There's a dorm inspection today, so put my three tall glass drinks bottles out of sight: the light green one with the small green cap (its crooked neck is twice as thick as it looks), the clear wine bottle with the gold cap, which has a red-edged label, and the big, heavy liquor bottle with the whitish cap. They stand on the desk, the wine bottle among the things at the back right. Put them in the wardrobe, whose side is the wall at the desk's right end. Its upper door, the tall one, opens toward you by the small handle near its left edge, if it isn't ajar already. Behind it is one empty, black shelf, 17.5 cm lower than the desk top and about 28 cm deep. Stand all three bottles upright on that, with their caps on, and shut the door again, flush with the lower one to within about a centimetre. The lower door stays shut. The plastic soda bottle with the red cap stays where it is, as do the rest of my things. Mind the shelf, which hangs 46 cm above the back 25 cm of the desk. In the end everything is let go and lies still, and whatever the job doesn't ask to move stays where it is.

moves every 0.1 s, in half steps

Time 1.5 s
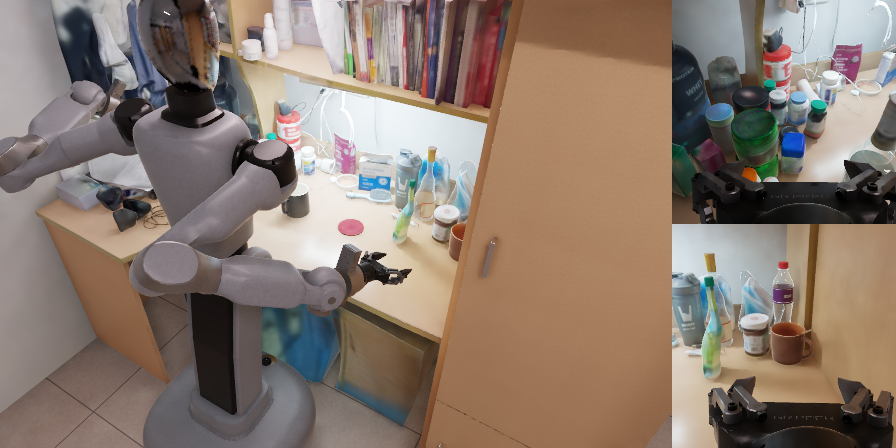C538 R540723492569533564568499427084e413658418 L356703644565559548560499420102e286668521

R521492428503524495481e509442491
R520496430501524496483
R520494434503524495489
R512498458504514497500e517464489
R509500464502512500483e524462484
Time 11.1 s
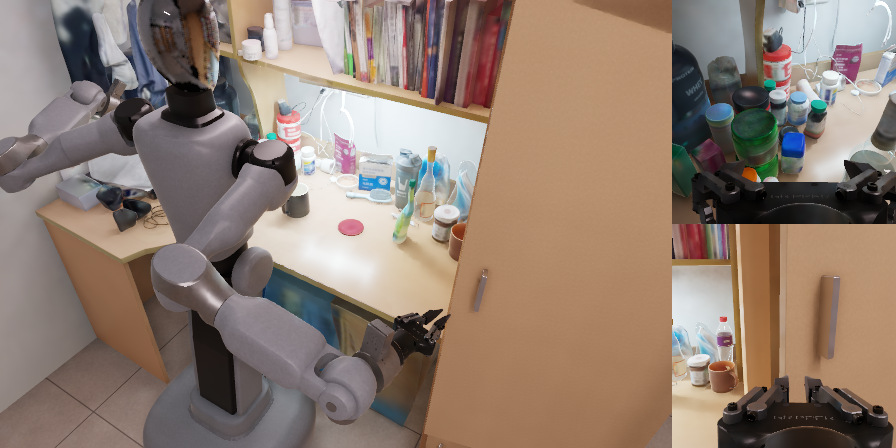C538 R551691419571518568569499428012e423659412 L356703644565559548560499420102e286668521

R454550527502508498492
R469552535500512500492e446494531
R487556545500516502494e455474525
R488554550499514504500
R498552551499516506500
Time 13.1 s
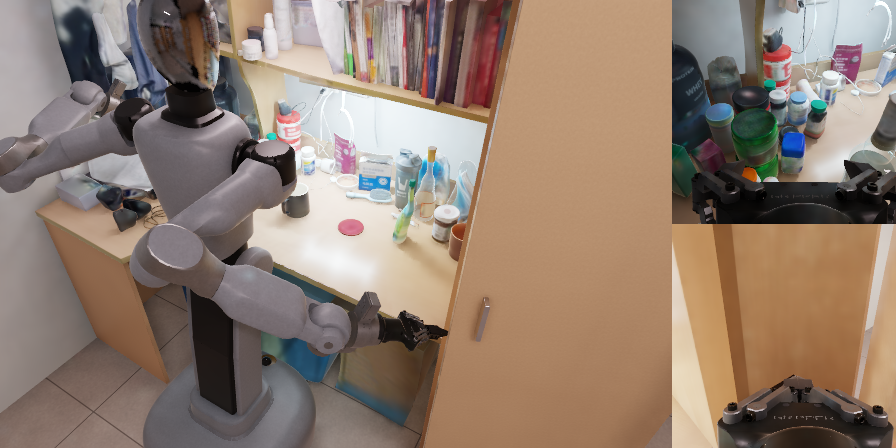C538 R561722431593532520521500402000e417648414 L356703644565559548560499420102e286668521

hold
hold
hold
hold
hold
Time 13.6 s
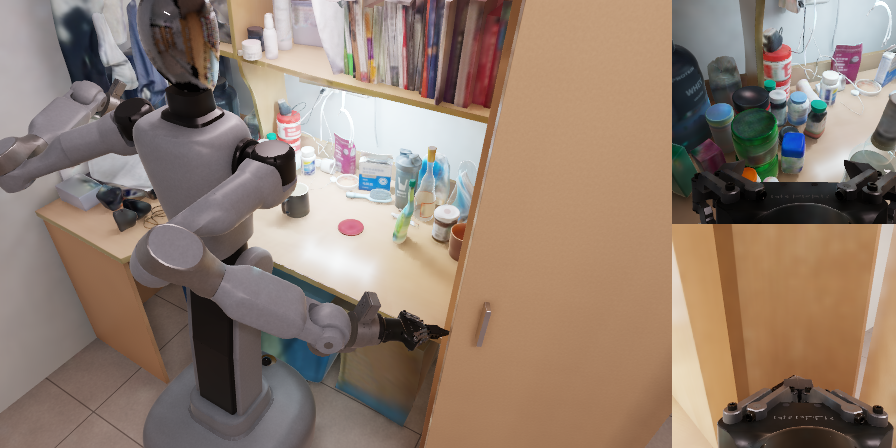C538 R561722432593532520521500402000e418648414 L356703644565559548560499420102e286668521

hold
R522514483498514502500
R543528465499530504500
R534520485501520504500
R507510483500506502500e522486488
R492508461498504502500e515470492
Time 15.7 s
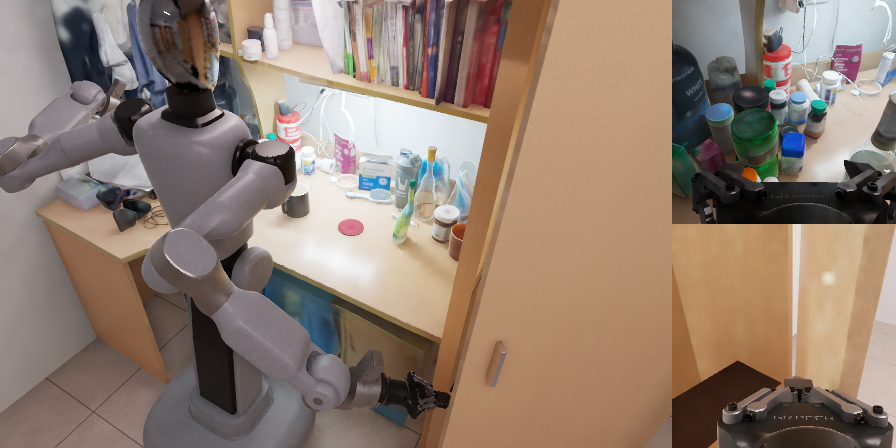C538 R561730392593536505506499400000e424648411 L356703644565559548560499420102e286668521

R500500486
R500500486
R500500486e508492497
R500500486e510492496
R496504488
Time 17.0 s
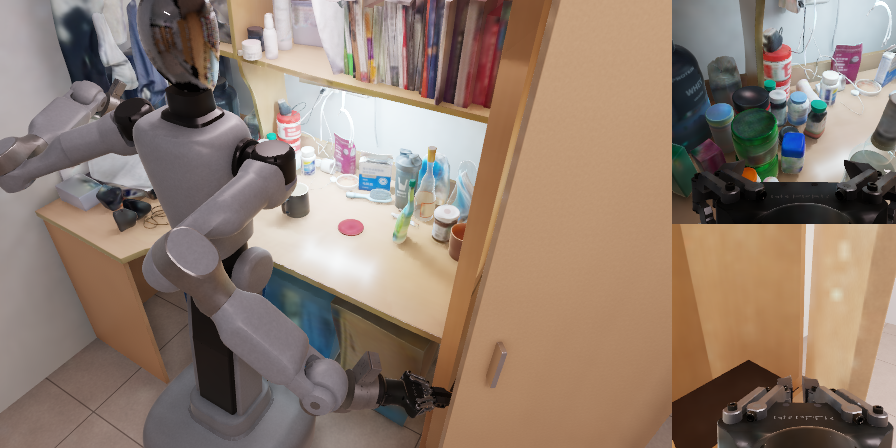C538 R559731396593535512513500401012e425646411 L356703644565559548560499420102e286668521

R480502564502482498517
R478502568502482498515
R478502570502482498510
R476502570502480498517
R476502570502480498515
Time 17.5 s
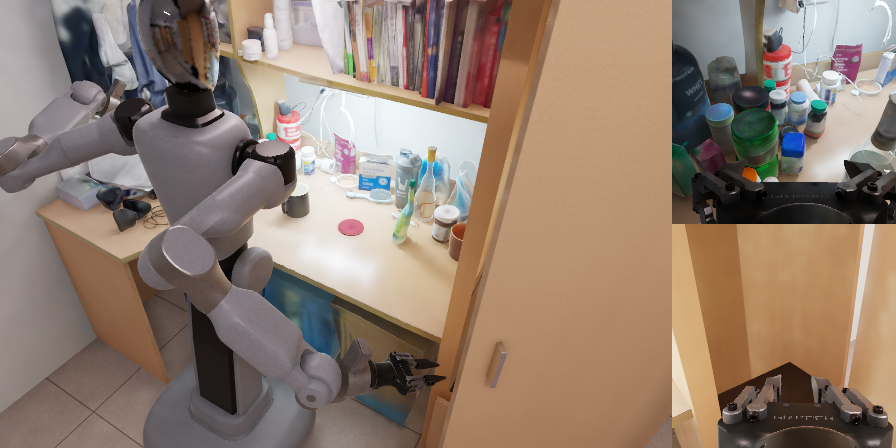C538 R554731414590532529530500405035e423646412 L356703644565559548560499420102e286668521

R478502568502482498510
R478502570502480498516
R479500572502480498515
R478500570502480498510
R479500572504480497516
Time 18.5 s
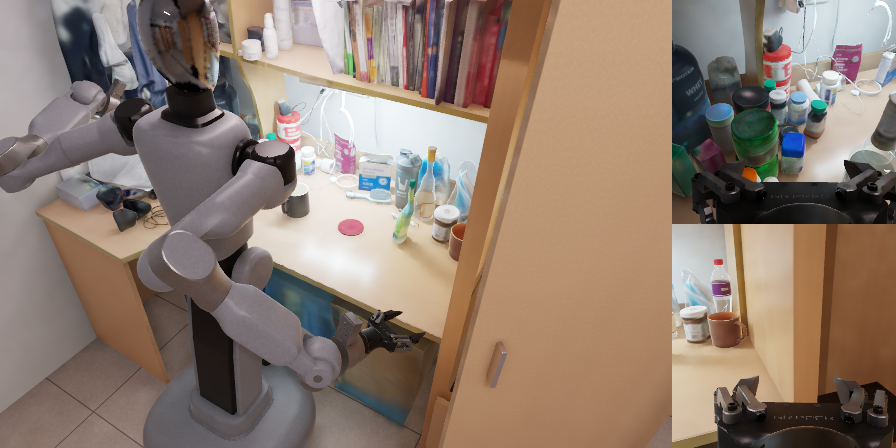C538 R543732450576528559561500421079e422649412 L356703644565559548560499420102e286668521

R487496573501484496511
R490496576502484498510
R490494578502484498507
R492494578502486498509
R492494578504486499507
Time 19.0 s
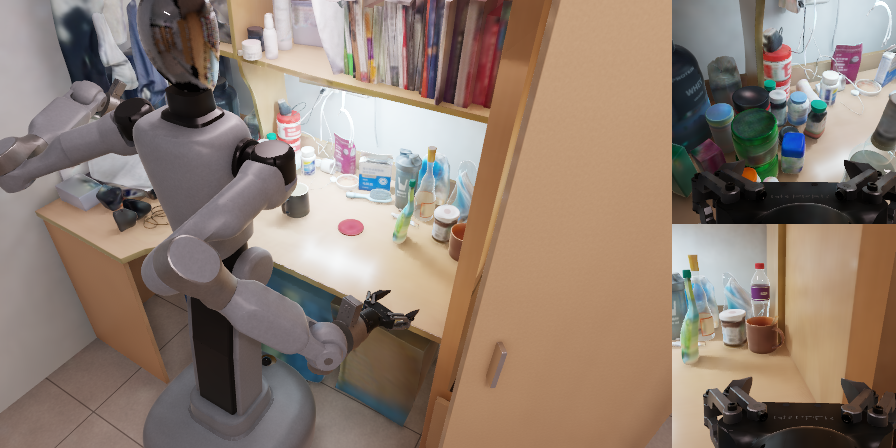C538 R541731468568526569571499430092e424650411 L356703644565559548560499420102e286668521

R494494578502486500505
R495494576502488498506
R496492578502488498505
R498492577502490500500
R500490579502490500500
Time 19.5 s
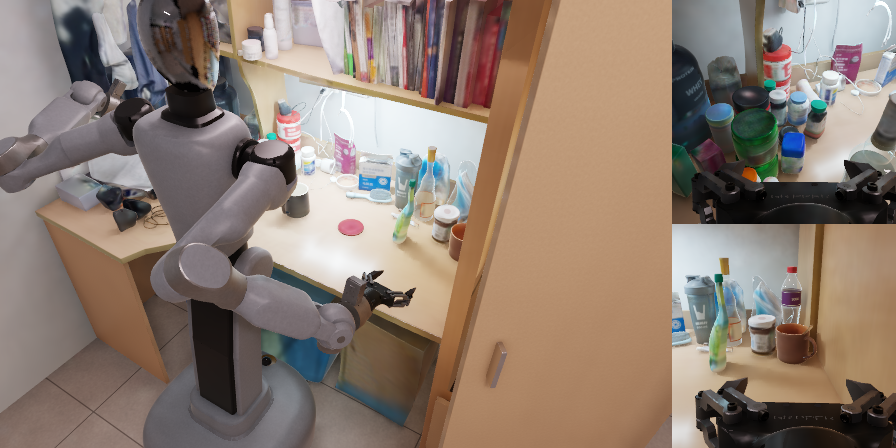C538 R540730486561525575578499437099e429653409 L356703644565559548560499420102e286668521

R498490579502490500500
R500488579502492498500
R502488579502492498500e541510488
R502486581502492500500e548510484
R500490579502492500500
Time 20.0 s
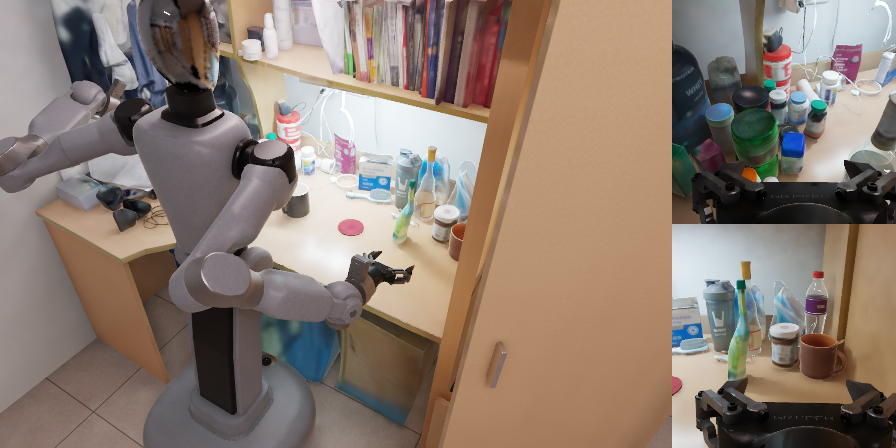C538 R541728505556525579582499442099e437657406 L356703644565559548560499420102e286668521

R502488579502492500500
R504486578502492500500
R504484576502492498500
R502486577502494500500
R502486579502494500500
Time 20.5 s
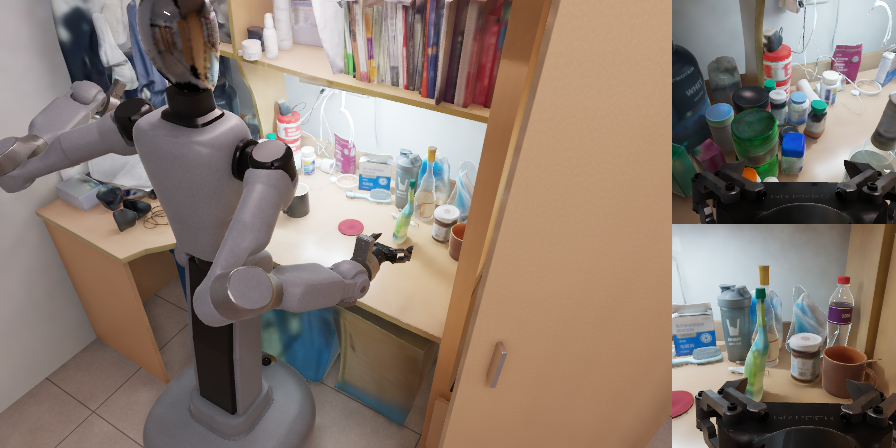C538 R542727523552525582585499447099e447666405 L356703644565559548560499420102e286668521

R502484579502492500500
R504486576502492500500
R504486578502494498500
R504486578502494498500
R501484573502492500500
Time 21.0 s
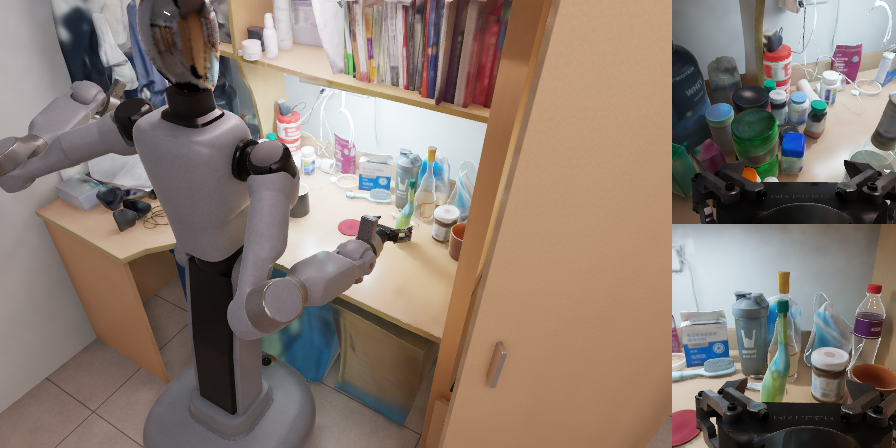C538 R543725542547525584587499451099e461676407 L356703644565559548560499420102e286668521

R501486561502494500500
R501490548
R500492540502496500500
R501492534
R504494524
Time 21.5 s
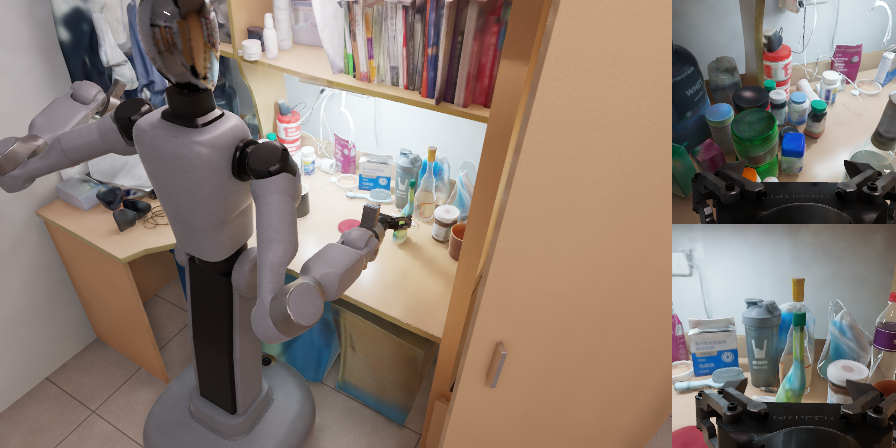C538 R544723552545524586589500454099e470683410 L356703644565559548560499420102e286668521

R503496518
R500496516500498500500
R500496516
R502498514e505516507
R502498512e503516508
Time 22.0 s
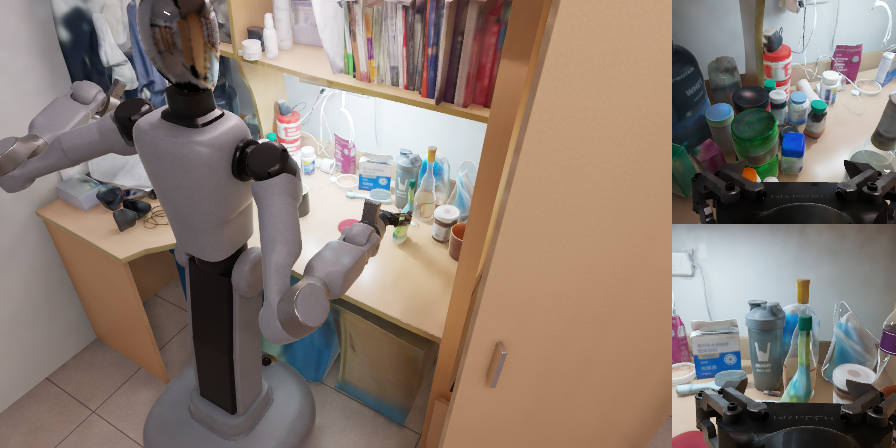C538 R544722556544525587589500455099e473686411 L356703644565559548560499420102e286668521

R502496512
R502498510
R501498506
hold
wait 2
R514506526
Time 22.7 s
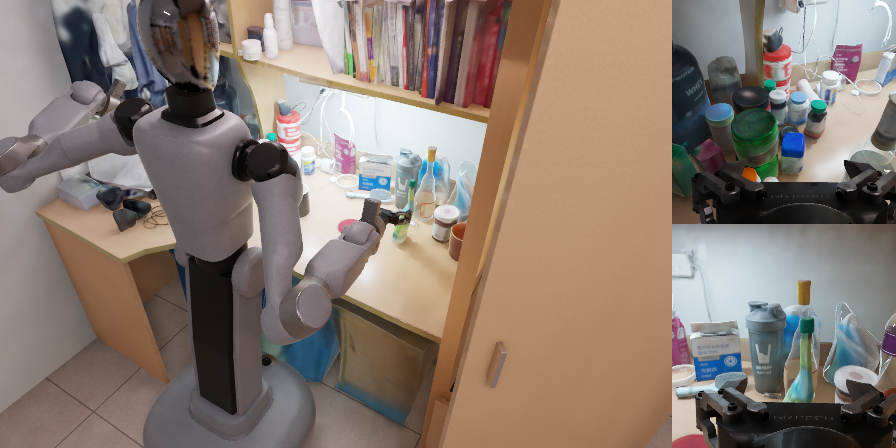C538 R544723558544525586589500455099e475688413 L356703644565559548560499420102e286668521

R528514552
R532512560
R530514560
R532516562
R526512553
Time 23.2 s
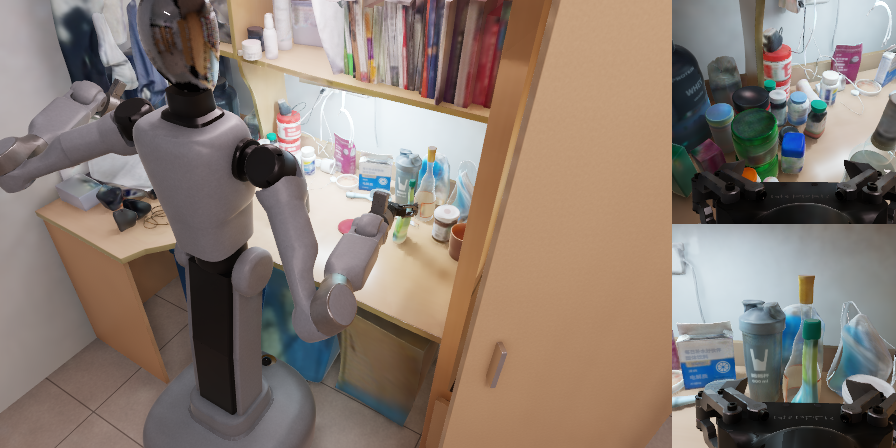C538 R552726573544524586589499455099e488698423 L356703644565559548560499420102e286668521

R523508541
R518508536
R518508536
R518510536
R511506521
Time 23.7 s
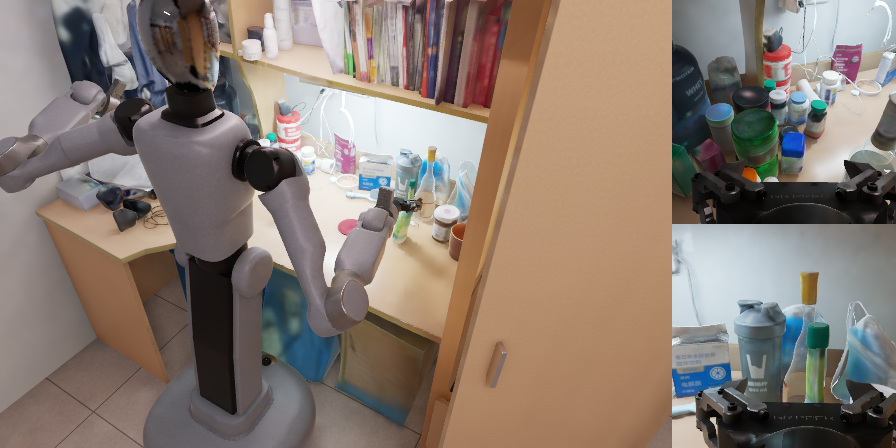C538 R556729582544524587589500455099e495704431 L356703644565559548560499420102e286668521

R505502507
R502500502500498500460
R502500500500498500460
R502498500500500500460e492506501
R500498500500500500460e490508502
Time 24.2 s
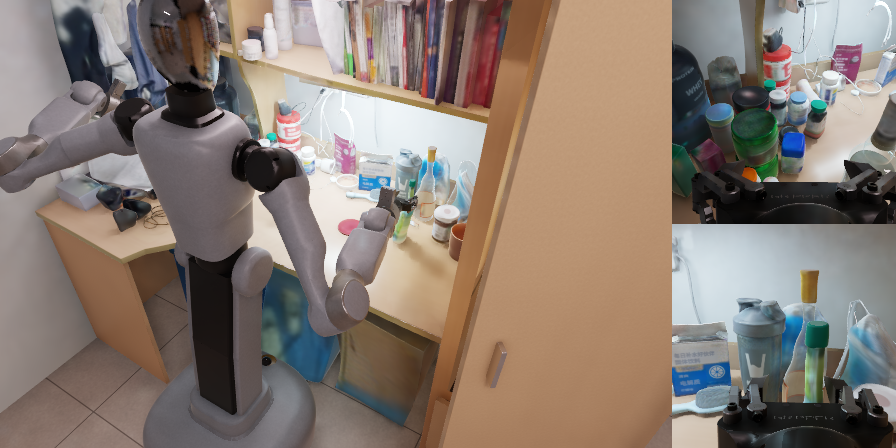C538 R556729582543525587590499455057e495704432 L356703644565559548560499420102e286668521

R500496500502500500460
R500496500502500500460
R500498500500500500460
R500498500500500498460
R500466500
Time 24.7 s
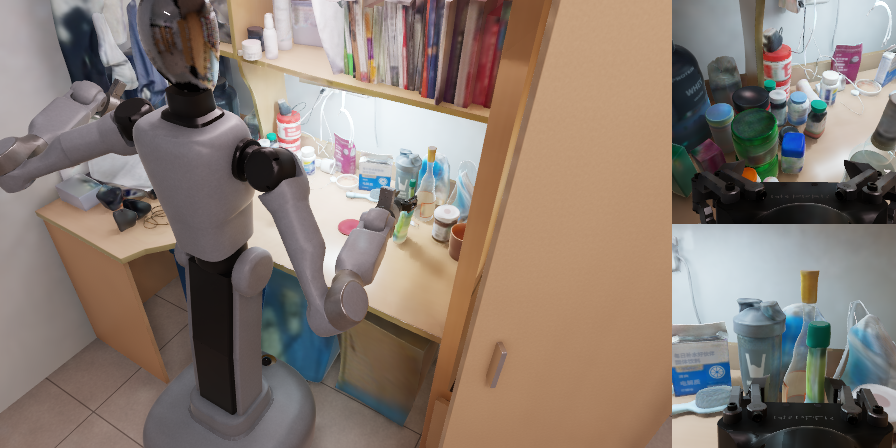C538 R556729582543525587590499455056e495705432 L356703644565559548560499420102e286668521

R500434502
R501442504
R500474502
hold
hold
R497498470500502500490
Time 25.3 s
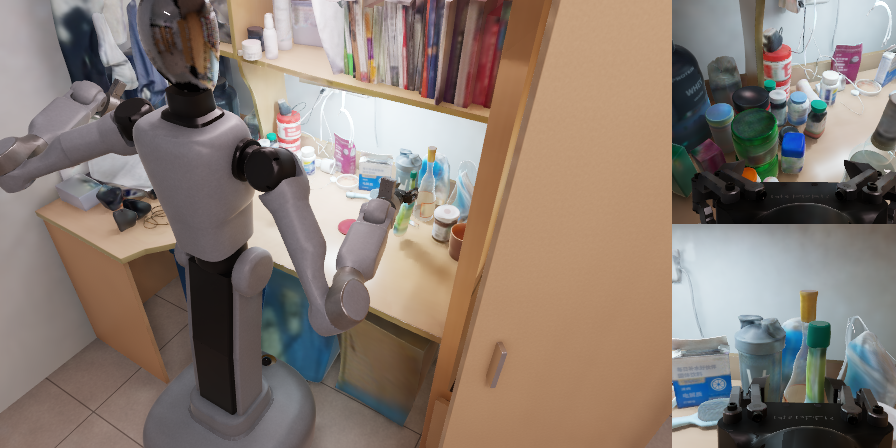C538 R556721581544524587589499455056e494703430 L356703644565559548560499420102e286668521

R495498440500504500490
R494500432500506500490
R492500432
R491498429500506500490
R495500426500508500490
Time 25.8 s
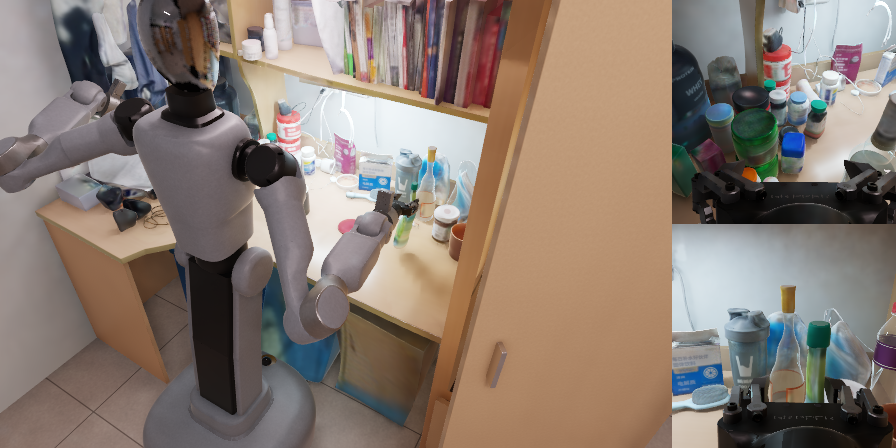C538 R555721564548524585587500451056e482695419 L356703644565559548560499420102e286668521

R493500428
R495500426500506500490
R496500424498508500490e423468471
R493500426498506500490
R495498426500506498490
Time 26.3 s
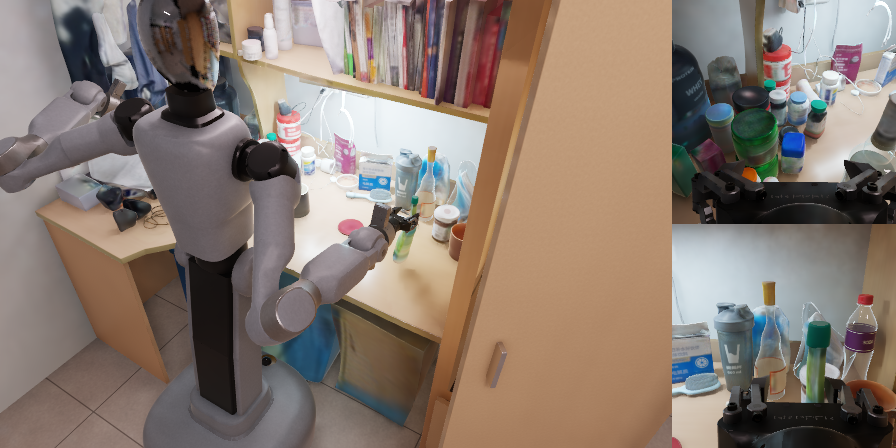C538 R553721546551524582585500447056e464687411 L356703644565559548560499420102e286668521

R495500426500506500490
R492502424498506500490
R494500424498508500490
R495502426500508500490
R493500426500506500490
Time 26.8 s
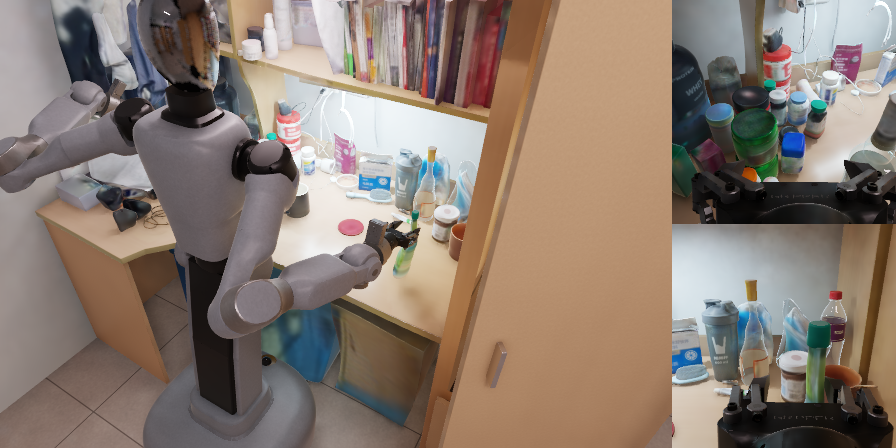C538 R551720528556524580582500443056e448676408 L356703644565559548560499420102e286668521

R496504424498506500490
R498504421498508500490
R496504422500508500490
R494504422498508500490
R496506422498508500490
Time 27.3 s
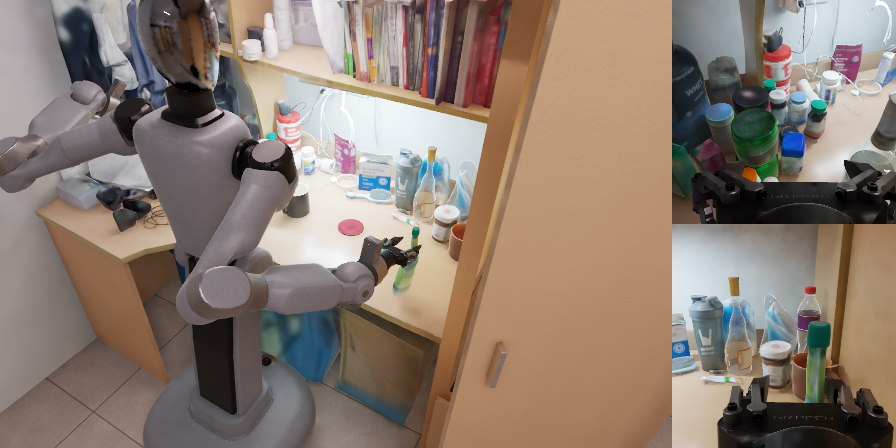C538 R550721509560524577579499439056e435666408 L356703644565559548560499420102e286668521

R496504422500506500490e481440495
R496504422498506502490e489436494
R494508422496506503490
R496504422498508500490
R496506420498508500490
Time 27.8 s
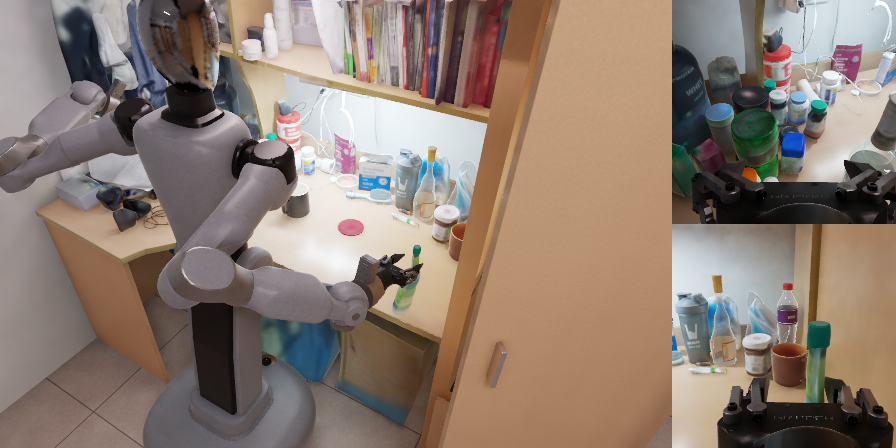C538 R548721491563524574576500435056e430655409 L356703644565559548560499420102e286668521

R496504422498508500490e486462504
R502508421498510500490e494466501
R502516421498510502490
R504516422500510502490
R512520423498512500490
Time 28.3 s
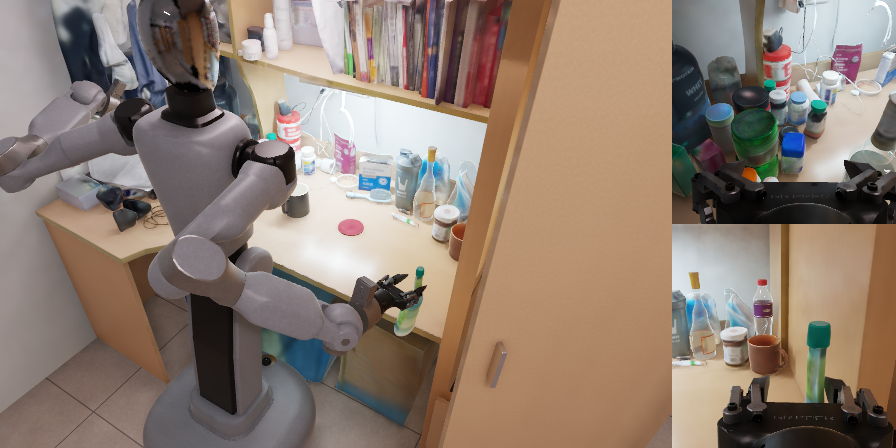C538 R549723472569524569571500429056e427651410 L356703644565559548560499420102e286668521

R519526426498514500490
R522526430500516500490
R526530435500518500490
R531536439500518500490
R534538444500518500490
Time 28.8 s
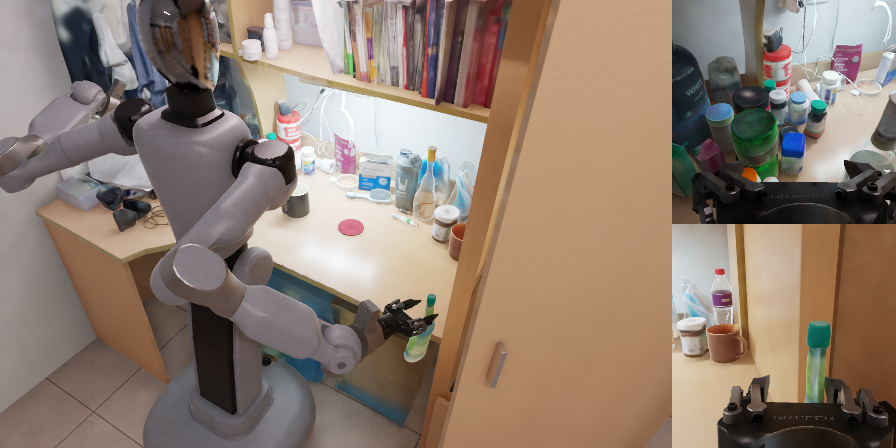C538 R555730456578524558560499420056e427656410 L356703644565559548560499420102e286668521

R539540449500518500490e525524492
R542544457500518500490e531524491
R543546461500518500490
R545544465502518500490
R551542466500516502490
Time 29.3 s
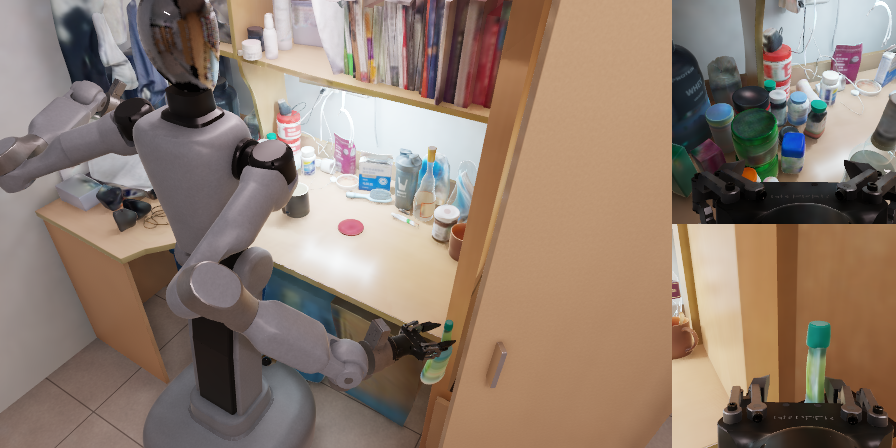C538 R567741445586524544546499411056e433664409 L356703644565559548560499420102e286668521

R552542470500516502490e538536494
R557536473500516500490
R560536481500512500490
R562534482500512500490
R565532486500510500490
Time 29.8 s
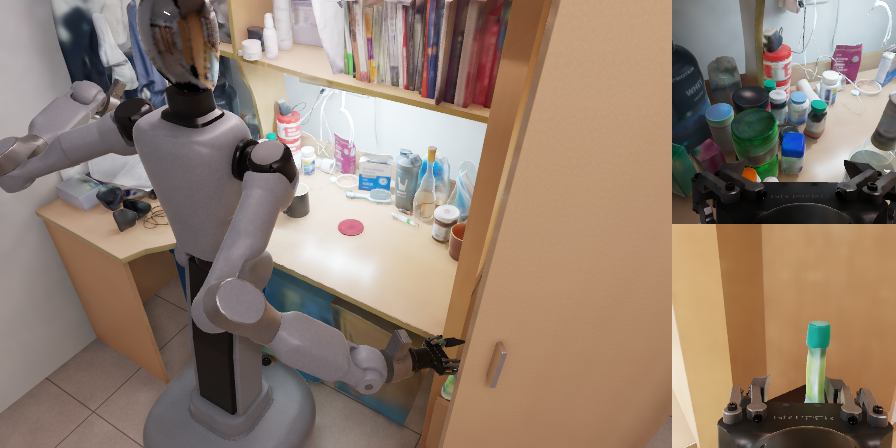C538 R581750439591525533534499406056e443674408 L356703644565559548560499420102e286668521

R568528492500508500490
R569524491500508500490
R568522498500506500490
R571520501500506500490
R571518503
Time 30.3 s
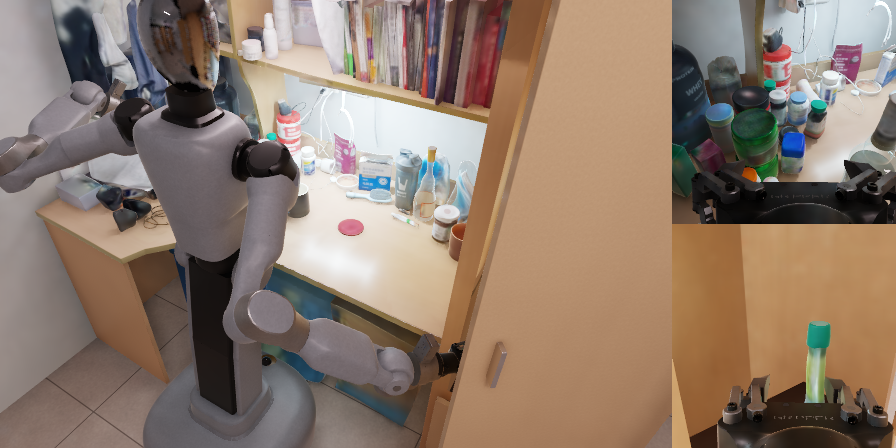C538 R599755438593525528529499404056e457684410 L356703644565559548560499420102e286668521

R572516505500504498490
R571518503
R572516505500504500490
R574516505
R574516505500504500490
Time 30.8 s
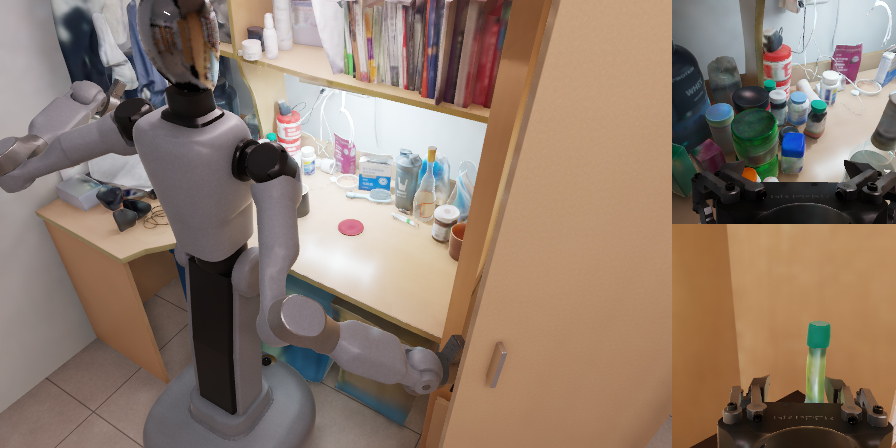C538 R617759440594524525526499403056e472691414 L356703644565559548560499420102e286668521

R574516505e557536530
R571514503500504500490e556534534
R573514503
R574514505500504500490
R574514505
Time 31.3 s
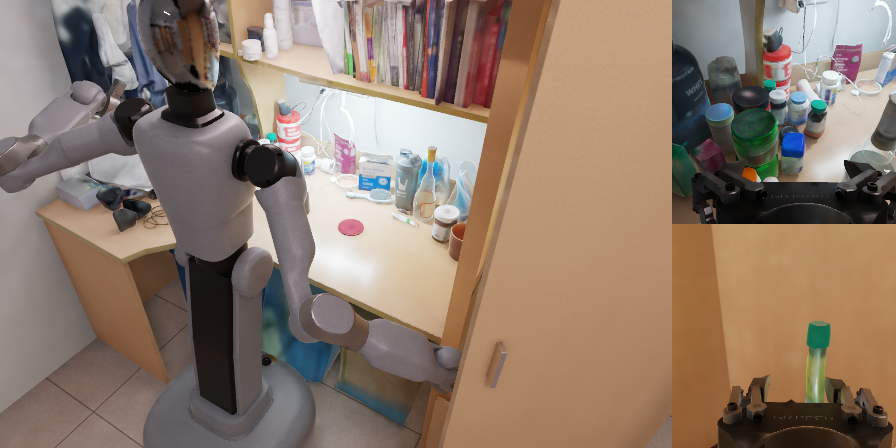C538 R635763441594525522523500403056e486698423 L356703644565559548560499420102e286668521

R567514504500504500490
R559512501
R547510501
R532514499
R520520499
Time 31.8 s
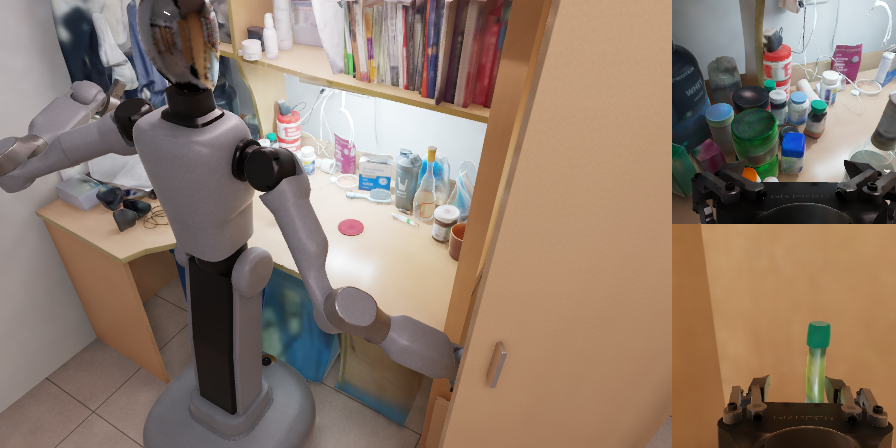C538 R646767442595524521522500402056e498702431 L356703644565559548560499420102e286668521

R512522498
R512516498498502500490
R512510500
R510506500
R508506501
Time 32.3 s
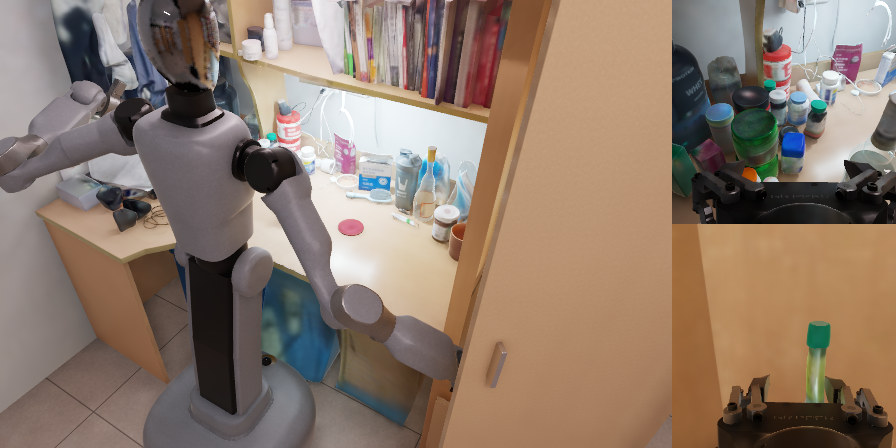C538 R648771442595525520521499402056e502704435 L356703644565559548560499420102e286668521

R508506501
R508506501
R508504501
R506500499
R504496499
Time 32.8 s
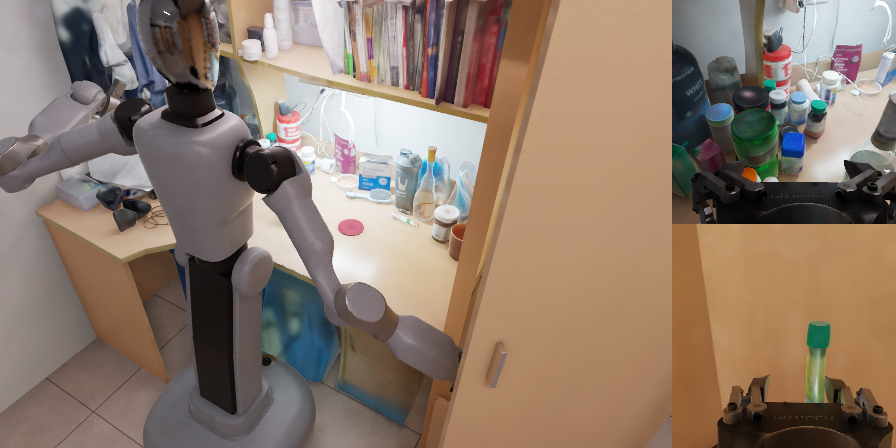C538 R649773442595525520521499402056e503705438 L356703644565559548560499420102e286668521

R504496499
R504496501
hold
hold
hold
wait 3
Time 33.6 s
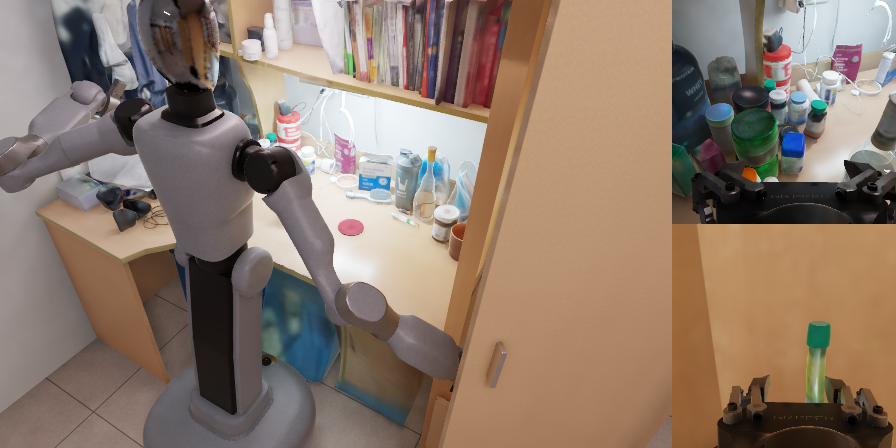C538 R650773443595525520521499402056e504705438 L356703644565559548560499420102e286668521

R500500498500500500536
R500500500500500500536
R498502500500500500531
R496508499500502500512
R496508499
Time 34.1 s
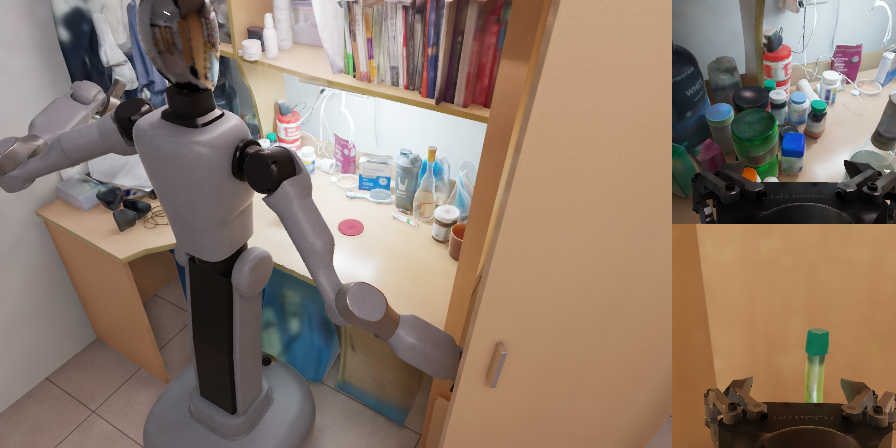C538 R650772442595524519520499402090e504705438 L356703644565559548560499420102e286668521

R496506501
hold
hold
R469496493
R441488487
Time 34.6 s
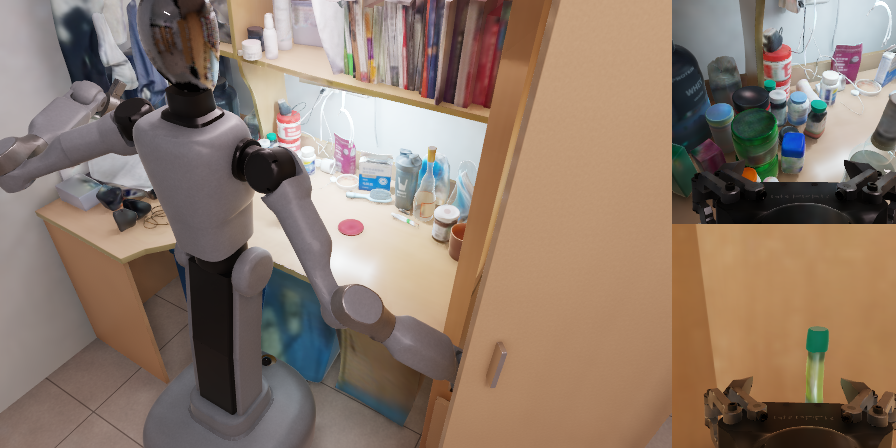C538 R646771441595524519520499402090e500704435 L356703644565559548560499420102e286668521

R431486486
R434480492
R434478494502496500500
R430480493
R430480491
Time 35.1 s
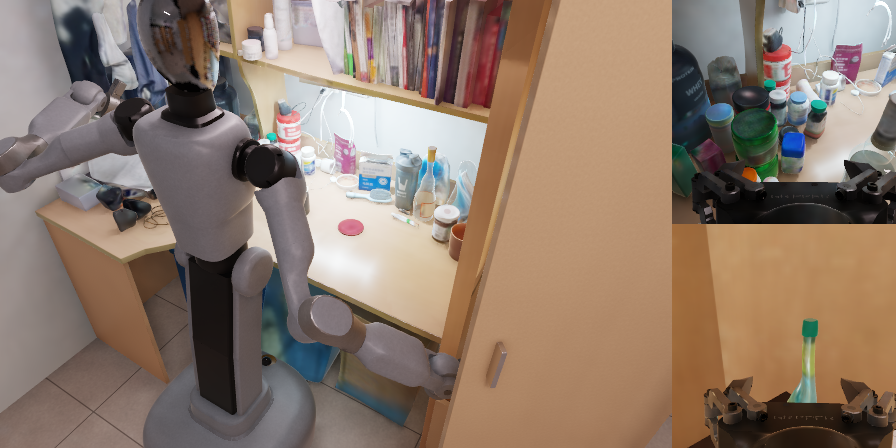C538 R629768438595524520521499402090e483699422 L356703644565559548560499420102e286668521

R430478495500496498500
R431478497
R431478497500494500500
R429478499500494500500
R431478497500494498500e435480484
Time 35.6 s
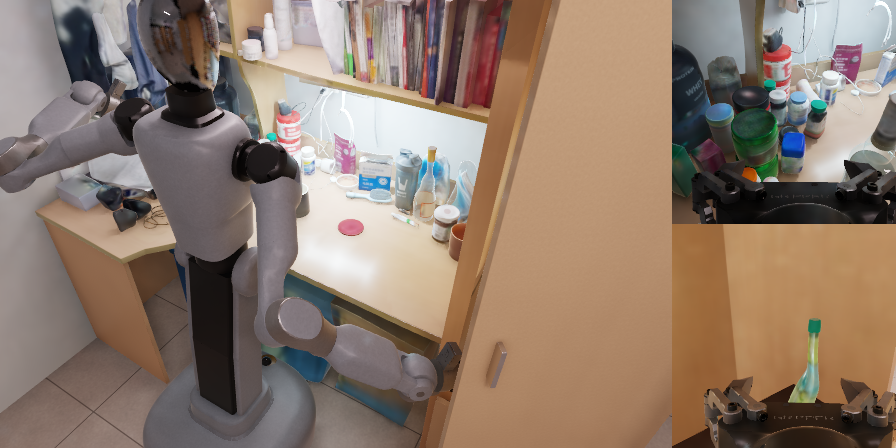C538 R611763437594524524525499403090e467692415 L356703644565559548560499420102e286668521

R429480499e433482488
R430478495502496500500
R431478499502494500500
R431476500500494498500
R430478507500492500500
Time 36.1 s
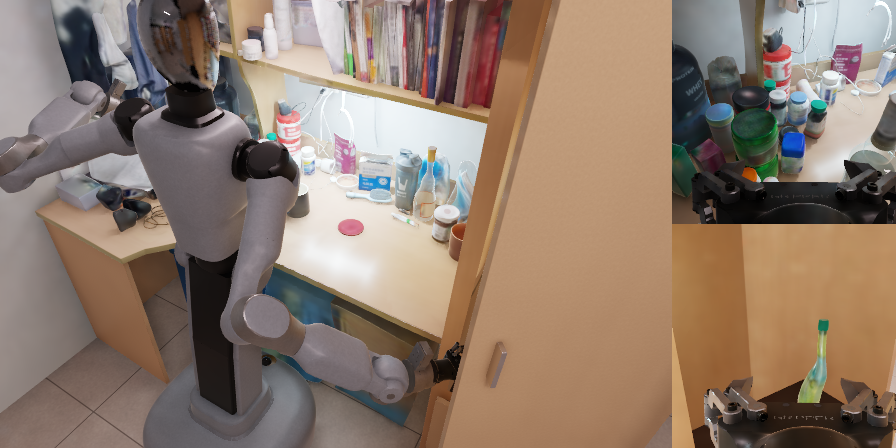C538 R593758437593523529530499405090e452686412 L356703644565559548560499420102e286668521

R431478509500490500500
R433478514500490498495
R434480520500490500495e449474500
R435480524502488500500
R438478530502488500493
